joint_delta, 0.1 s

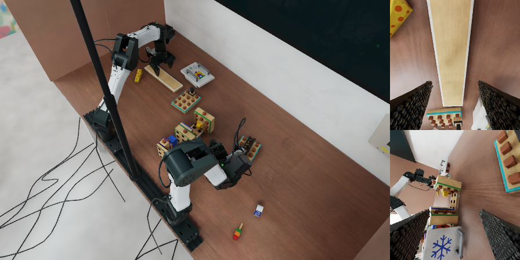R joints -10 93 24 24 -63 26, 302 -148 87, 46 82 -33, 17 -45 -87, 90. L joints 21 141 124 -73 0 -73, 444 420 59, 2 -1 -100, 100 5 2, 83. Camera -168 -549 1070, 38 44 -81, 76 -65 0

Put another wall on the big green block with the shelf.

R500500500500500500501 L501498495501497501501
